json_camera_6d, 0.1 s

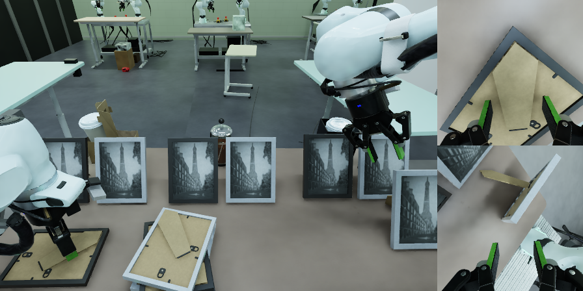R 399 23 597, 45 88 16, 60 -17 -78, 52. L -369 245 612, 1 84 54, 68 39 -62, 72. Camera 565, 0 -84 -54
{"right": {"position": [0.399, 0.023, 0.597], "rotation": [0.660, -0.451, 0.601, 0.599, -0.168, -0.783], "gripper": 0.052}, "left": {"position": [-0.369, 0.245, 0.612], "rotation": [0.735, -0.369, 0.568, 0.678, 0.394, -0.621], "gripper": 0.072}}

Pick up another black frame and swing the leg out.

{"right": {"position": [0.380, 0.023, 0.588], "rotation": [0.501, -0.385, 0.775, 0.774, -0.200, -0.601], "gripper": 0.052}, "left": {"position": [-0.368, 0.253, 0.618], "rotation": [0.736, -0.371, 0.566, 0.677, 0.394, -0.621], "gripper": 0.072}}
